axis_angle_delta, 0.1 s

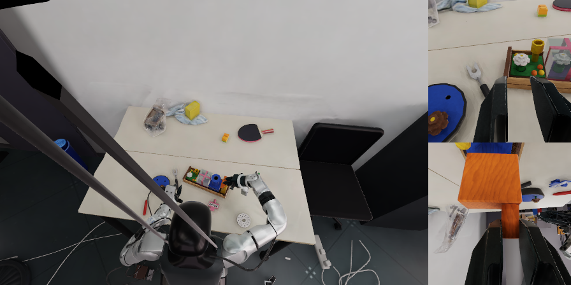R 329 -101 141, 24 74 -63, -94 33 3, 14. L 297 132 106, 95 -18 -26, -19 -98 0, 21. Camera -119 -57 1012, 62 3 -79, 8 -100 3

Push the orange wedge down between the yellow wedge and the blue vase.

right position: 0.4 0.4 -1.5; rotation: -0.20 -0.83 0.53 3.1; gripper: 0.0
left position: 0.0 0.0 0.0; rotation: -0.18 -0.93 0.30 0.1; gripper: 2.1
